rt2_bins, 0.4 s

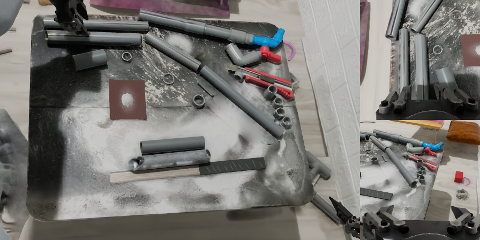R 295 -328 121, 78 22 -59, 27 -96 -1, 97. L 678 165 73, 8 -37 -92, -100 0 -9, 37. Camera 156 193 863, 35 -24 -90, -10 -97 22

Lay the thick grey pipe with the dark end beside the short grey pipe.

0 128 128 128 128 128 128 0 130 120 103 128 128 128 153
